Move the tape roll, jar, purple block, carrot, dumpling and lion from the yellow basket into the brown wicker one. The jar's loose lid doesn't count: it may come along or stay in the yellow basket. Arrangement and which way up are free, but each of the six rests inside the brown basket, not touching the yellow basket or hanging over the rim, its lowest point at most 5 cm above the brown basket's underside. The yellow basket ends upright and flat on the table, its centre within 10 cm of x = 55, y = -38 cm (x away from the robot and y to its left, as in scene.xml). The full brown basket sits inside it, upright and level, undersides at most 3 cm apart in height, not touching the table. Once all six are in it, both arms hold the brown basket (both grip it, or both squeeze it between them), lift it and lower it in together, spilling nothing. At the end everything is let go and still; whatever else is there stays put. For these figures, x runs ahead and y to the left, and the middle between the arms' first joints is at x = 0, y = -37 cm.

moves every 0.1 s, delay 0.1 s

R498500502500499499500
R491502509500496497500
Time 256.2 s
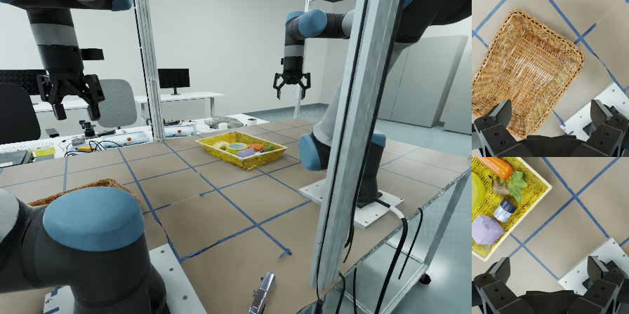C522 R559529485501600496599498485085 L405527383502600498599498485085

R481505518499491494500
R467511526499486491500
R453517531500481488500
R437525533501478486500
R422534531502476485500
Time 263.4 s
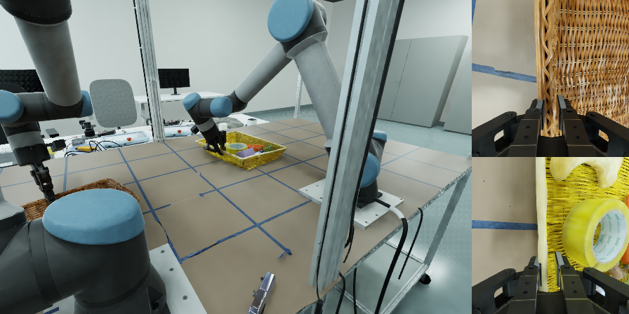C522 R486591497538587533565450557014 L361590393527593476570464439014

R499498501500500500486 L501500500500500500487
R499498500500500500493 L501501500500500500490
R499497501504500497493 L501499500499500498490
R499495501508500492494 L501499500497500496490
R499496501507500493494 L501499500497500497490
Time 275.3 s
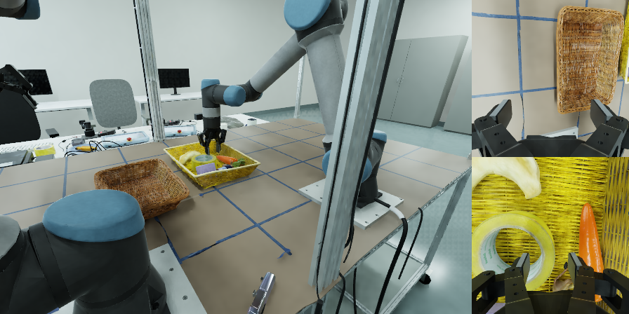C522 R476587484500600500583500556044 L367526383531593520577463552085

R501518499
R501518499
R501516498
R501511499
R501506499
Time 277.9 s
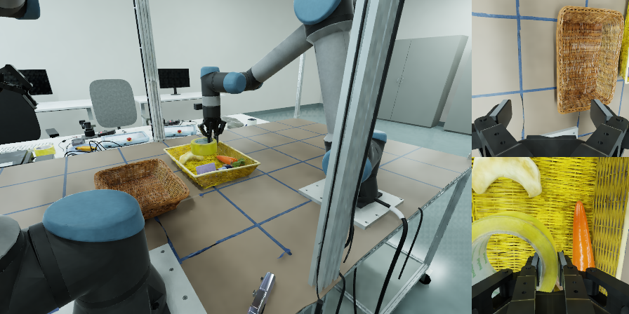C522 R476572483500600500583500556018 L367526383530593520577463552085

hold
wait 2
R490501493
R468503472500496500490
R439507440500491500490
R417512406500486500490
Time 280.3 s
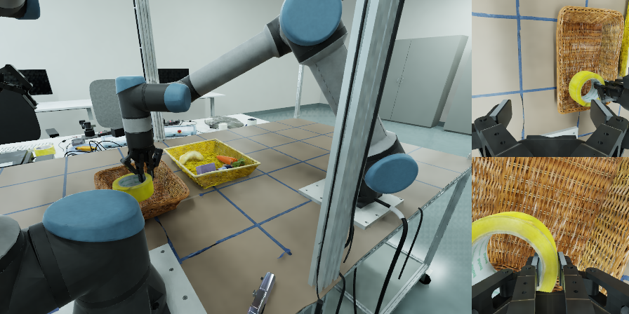C522 R430580407500600500562500578018 L367526383530593520577463552085

hold
R500506500
R500512500
R500517500
R501517500
R501518500
R502518500
R502519500
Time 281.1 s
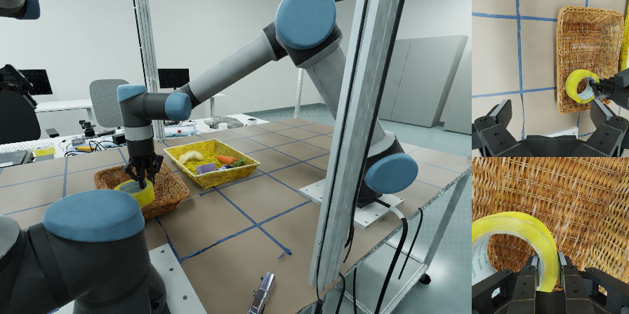C522 R429586407500600500562500578018 L367526383530593520577463552085

R502518500
R501513500
R501508500
R502504500500500499514
R502502500500500499512
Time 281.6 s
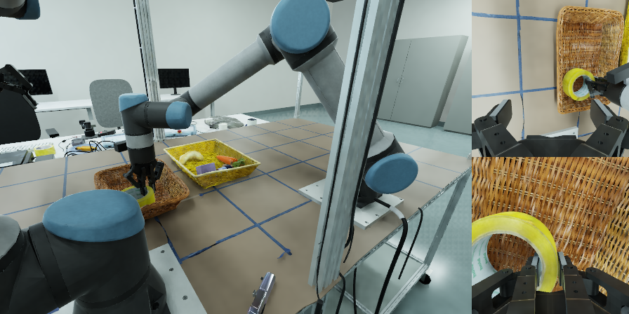C522 R429592407500600500562500578018 L367526383530593520577463552085

R502501500500500500512
R501500500
R501487500
R500472500
R500461500
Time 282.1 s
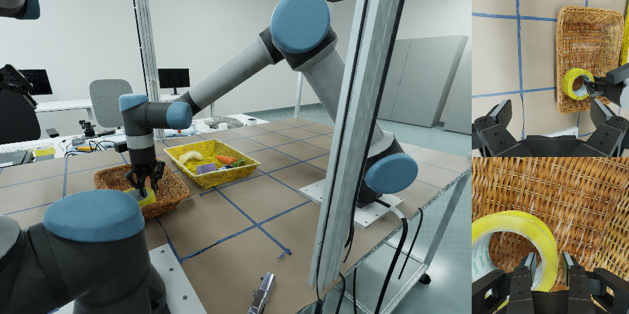C522 R430590407500600500562500578030 L367526383530593520577463552085

R499460500
R509462512504506496500
R517463525507513493500
R525464535510517491518
R524463536510517492518
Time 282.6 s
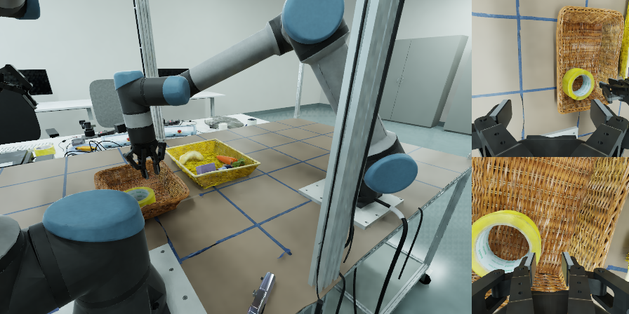C522 R434575412507600505569492572031 L367526383530593520577463552085

R515475523507510495516
R506486511503505498500
R500496501
R500497500
R500497500
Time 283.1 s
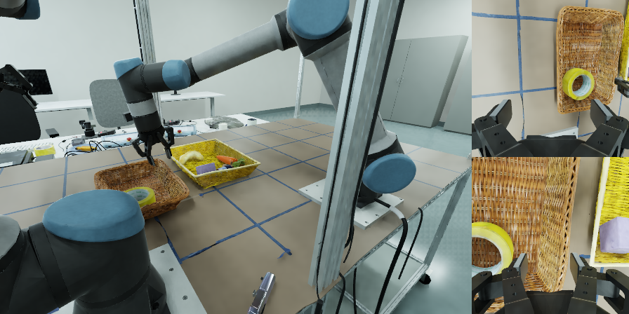C522 R439568419514598511576482562048 L367526383530593520577463552085

R499497500
R500498500
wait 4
R503502512
R514508545
R532516588
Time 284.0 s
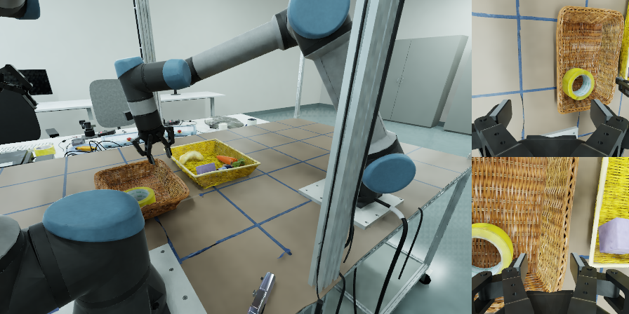C522 R439568422514598511576482562048 L367526383530593520577463552085

R555524621499499501500
R576527633
R556518587
R563517577
R569518569501500499500
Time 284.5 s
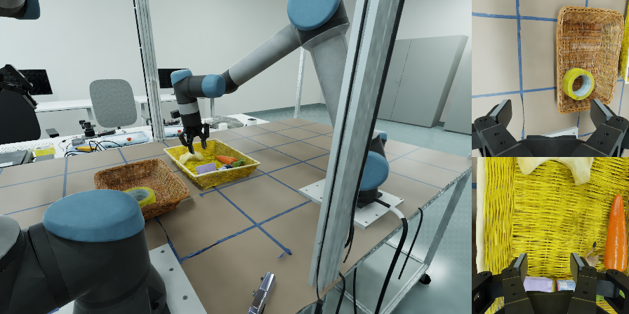C522 R463577467512599510576484563048 L367526383530593520577463552085

R587522579
R559514548
R528506521
R508501505
hold
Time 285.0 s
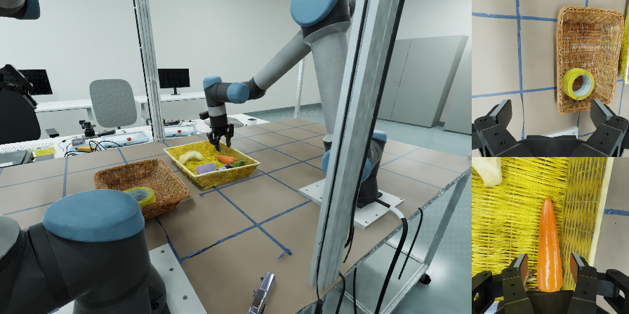C522 R488583489513599511576483562048 L367526383530593520577463552085

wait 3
R501507501
R501513502
R502518502
R502518502
R503519502
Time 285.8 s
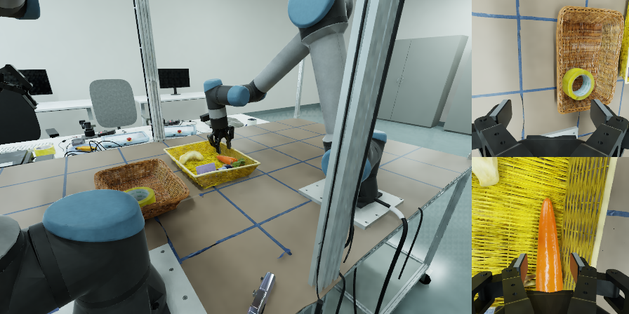C522 R488586490513599511576483563048 L367526383530593520577463552085

R503519502
R503520502
R502519502
R502520502
R503520502
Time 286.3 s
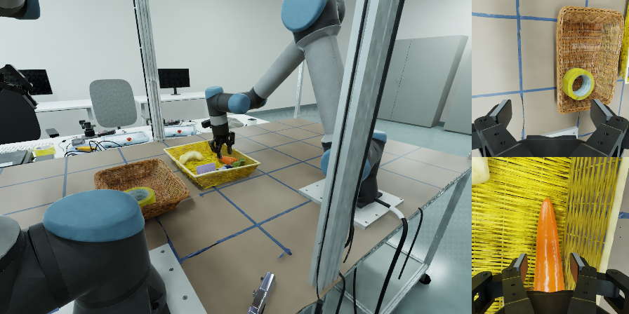C522 R489594491513599511576483563048 L367526383530593520577463552085

R503516501500500499491
R502512501500500499491
R501506500499500499492
R501505499
R501502499
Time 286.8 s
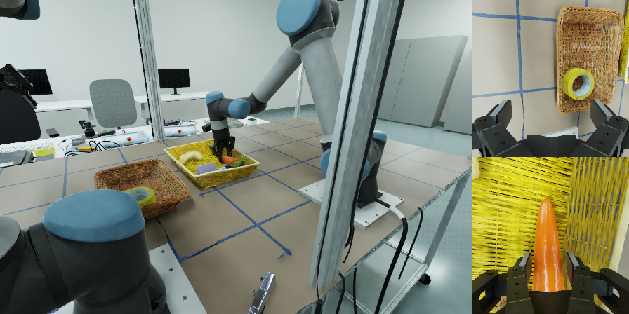C522 R490598492514598511576482563039 L367526383530593520577463552085

R500501499
R500501499500500500461
R499501500500500500461
R499501500500500500464
R500500499500500500471
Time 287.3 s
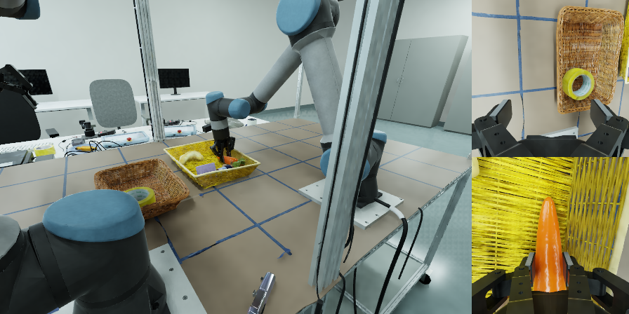C522 R490598491514598511576482563029 L367526383530593520577463552085

R499501499500500500472
R500500499500500500472
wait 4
R500478500
R500456500
R499437500
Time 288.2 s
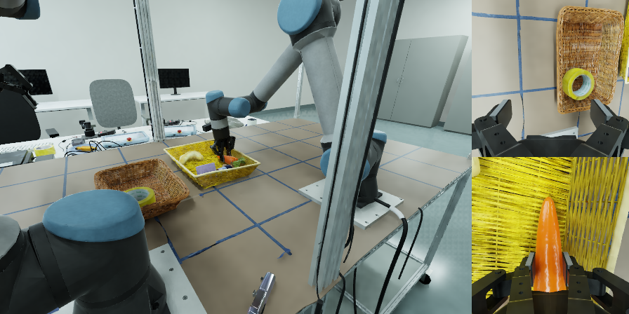C522 R490594491514598511576482563029 L367526383530593520577463552085

R499437501
R499436501
R499436501
R499458501
R499480501
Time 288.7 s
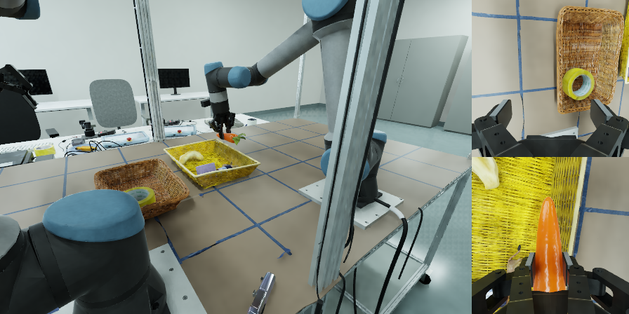C522 R490567491514598511576482563029 L367526383530593520577463552085

R500498500
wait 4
R490501495500500501490
R463505479499501503490
R427511454498501506490
R398519424497501507490
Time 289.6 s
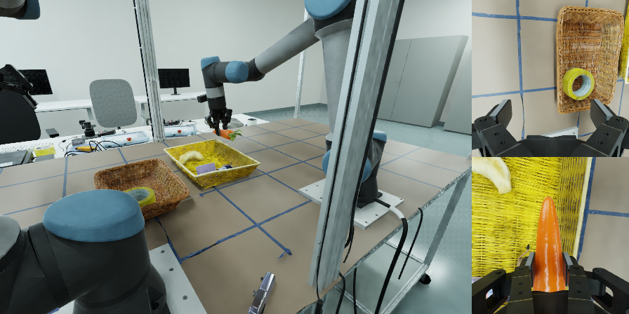C522 R482565487512599510577484562029 L367526383530593520577463552085

R386525398495501507490
R424519426496501504490
R432521417496501504490
R439524409496500504490
R445522418496500503490
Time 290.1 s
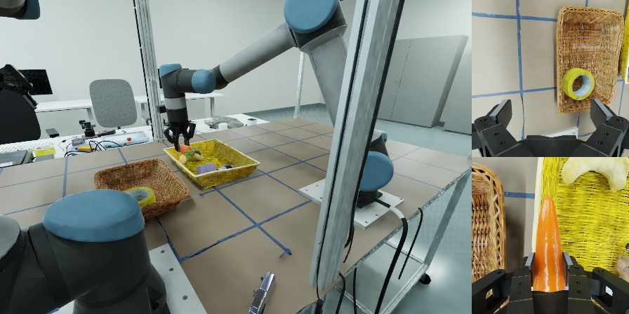C522 R444573452503600505579495562029 L367526383530593520577463552085

R463519433496500501490
R478513455497501500490
R482512461
R496506489
R500503499
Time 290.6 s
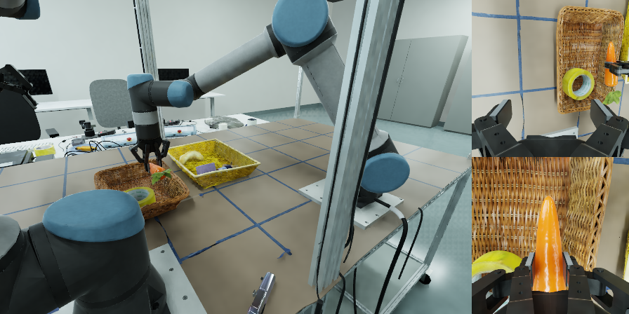C522 R429579426500600500579500561029 L367526383530593520577463552085

R500503500
R500502500
hold
hold
hold
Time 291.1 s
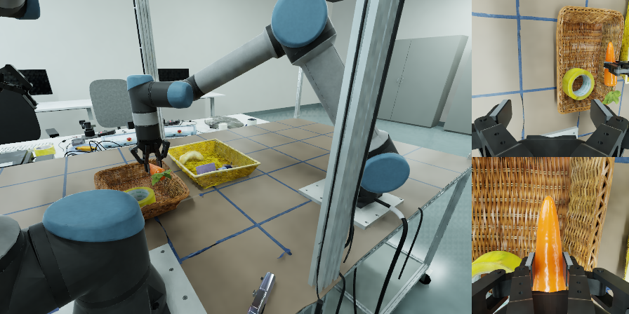C522 R429580426500600500579500561029 L367526383530593520577463552085

hold
R500506500
R500512500
R500517500
R501518500
R501518500
R501515500
R501514500
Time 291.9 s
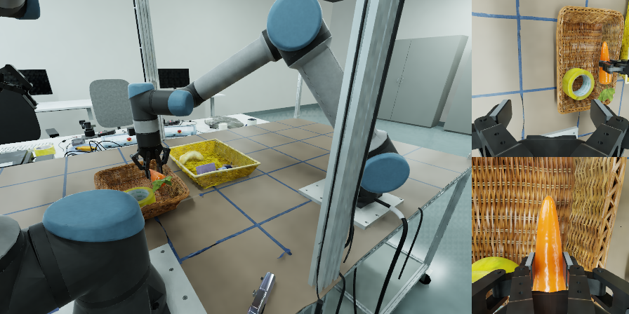C522 R428586426500600500579500561029 L367526383530593520577463552085

R502516499
R502518499
R502519500
R502518500
R502515500
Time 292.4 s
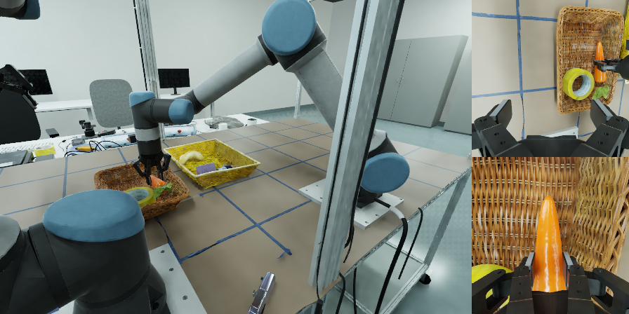C522 R428593426500600500579500561029 L367526383530593520577463552085

R502510499
R502506500
R502504500500500500514
R502502500500500500514
R502501499500500500514
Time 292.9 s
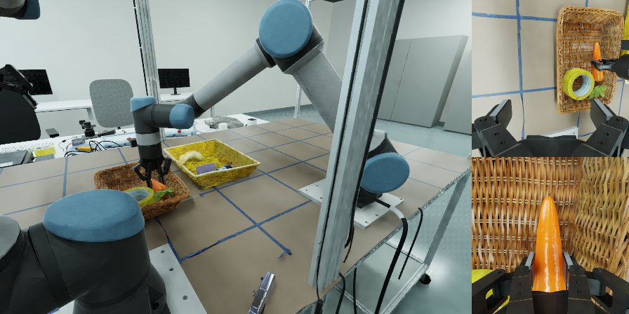C522 R428596426500600500579500561032 L367526383530593520577463552085

R502500500500500500506
R501483500
R501466500
R500451500
R500450500
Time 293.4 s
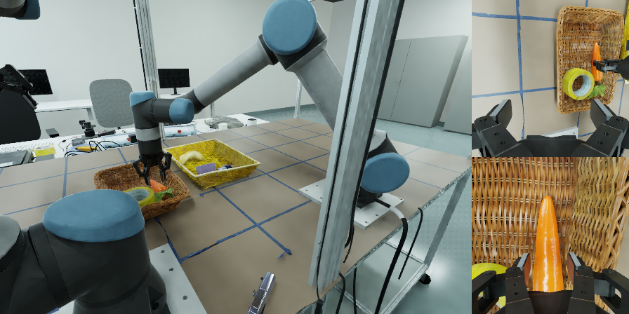C522 R429590426500600500579500561042 L367526383530593520577463552085

R511454509500491500500
R523459518500483501500
R532462526500476501531
R533463526500477501531
R521475517500485500528
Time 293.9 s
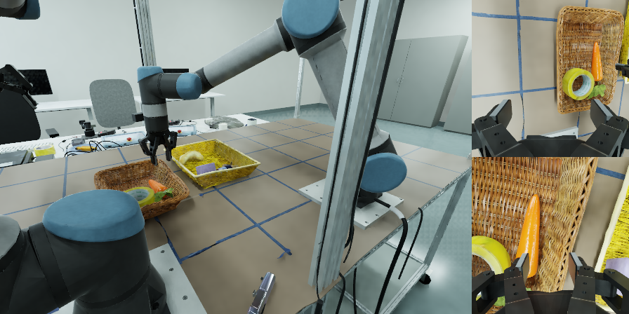C522 R437572432500600500565500576051 L367526383530593520577463552085

R510488508500494500516
R501497501
R501498500
R501498500
R501498500
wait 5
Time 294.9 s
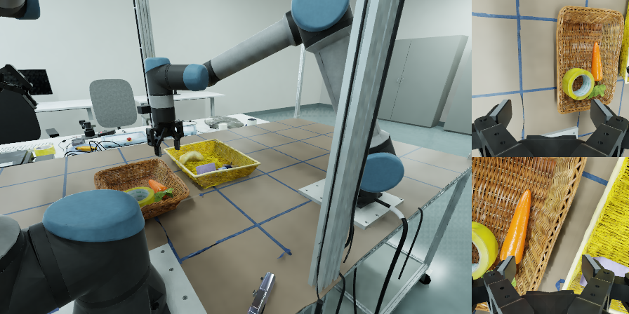C522 R441568435500600500558500582073 L367526383530593520577463552085

R505502508
R520509528500499500500
R543518554500498500500
R566527572500496500500
R583531576500496500500
R591532569500496501500
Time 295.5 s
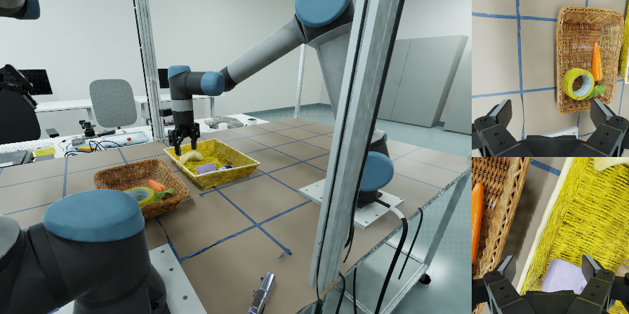C522 R458575454501600500556500583073 L367526383530593520577463552085

R588529555500497501500
R575524538500497501500
R549515522
R523507509
R505501503
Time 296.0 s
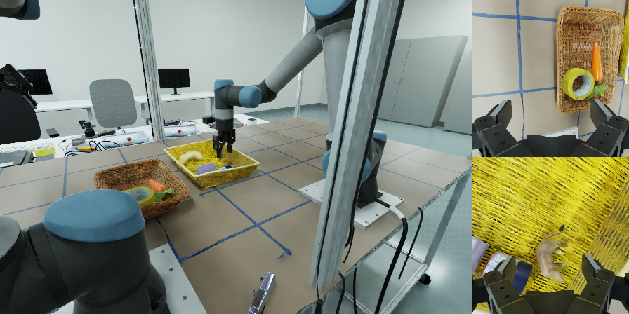C522 R490586473500600499552501585073 L367526383530593520577463552085

hold
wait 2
R499506500
R499512500
R499517500
R500518500
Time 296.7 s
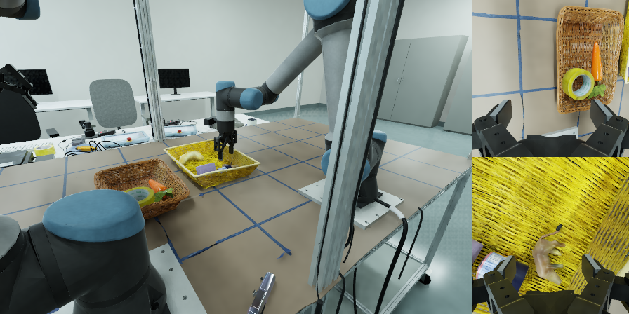C522 R491588473499600500552500585073 L367526383530593520577463552085

R500516500
R501517499500499499500
R500518499
R501520499
R501520499
